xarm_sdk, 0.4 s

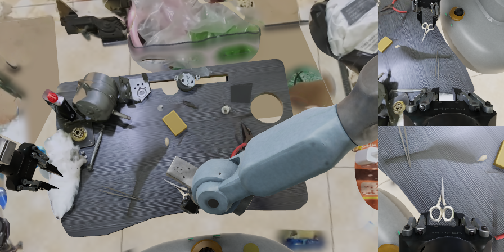R 274 10 15, 10 14 -98, 81 -59 0, 48. L 314 286 161, -16 -40 -90, -93 37 0, 25. Camera 117 35 1126, 28 -3 -96, -12 -99 0
right.set_servo_cartesian([273.8, 10.3, 14.7, 180.0, -10.2, 53.8])
right.set_gripper_position(392)
left.set_servo_cartesian([314.2, 285.8, 161.0, -179.9, -25.2, -111.9])
left.set_gripper_position(207)

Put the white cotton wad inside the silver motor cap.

right.set_servo_cartesian([273.7, 10.5, 13.8, 180.0, -10.2, 53.9])
right.set_gripper_position(482)
left.set_servo_cartesian([314.1, 285.8, 160.9, -179.9, -25.2, -112.0])
left.set_gripper_position(216)
